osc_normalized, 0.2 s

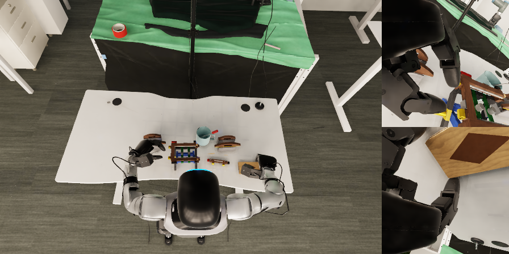R 257 -347 12, 0 -1 -100, 100 -1 0, 70, tips -1 40 133, -4 124 128, -44 44 62. L 290 148 135, -3 -74 -67, -88 34 -33, 23, tips 17 -66 129, 16 -93 132, -33 -36 59. Camera -133 37 1129, 50 -3 -87, -1 -100 2

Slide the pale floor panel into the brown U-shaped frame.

[0.000, 0.002, 0.002, 0.000, 0.000, 0.000, -0.53, 0.000, 0.000, 0.000, 0.000, 0.000, 0.000, 0.000, 0.000, 0.000, 0.000, 0.000, 0.000, 0.000, 0.000, 0.000, 0.39, 0.000, 0.000, 0.000, 0.000, 0.000, 0.000, 0.000, 0.000, 0.000]
